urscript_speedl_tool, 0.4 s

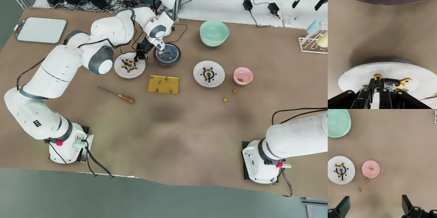R 595 535 698, -1 100 -2, 99 0 -13, 88. L -169 989 789, -60 77 -22, 38 3 -92, 12. Camera 1044, 1 92 40, 100 -1 0

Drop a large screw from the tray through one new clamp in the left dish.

speedl(in_tool([0.000, 0.000, 0.000, 0.00, 0.00, 0.00]), a=5) # right
rq_move(0) # right
speedl(in_tool([0.006, 0.000, 0.008, 0.00, 0.00, 0.00]), a=5) # left
rq_move(254) # left
